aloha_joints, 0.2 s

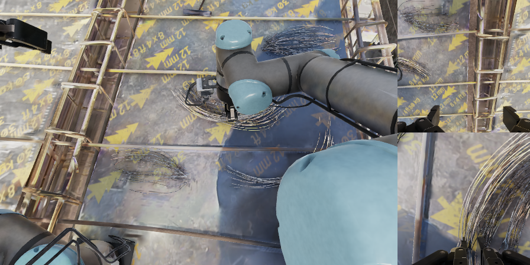R joints 109 -67 107 -126 -90 99, 470 -4 42, -8 -3 -100, 98 18 -8, 17. L joints 72 -127 113 -102 -81 -15, 370 366 423, 46 2 -89, 1 100 3, 87. Camera 79 1 767, 41 10 -91, 13 -99 -6
[1.248, -2.209, 1.966, -1.781, -1.411, -0.264, 1.00, 1.900, -1.167, 1.873, -2.194, -1.577, 1.720, 0.19]

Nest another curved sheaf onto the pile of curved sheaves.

[1.248, -2.209, 1.966, -1.781, -1.411, -0.264, 1.00, 1.899, -1.163, 1.877, -2.202, -1.577, 1.718, 0.34]
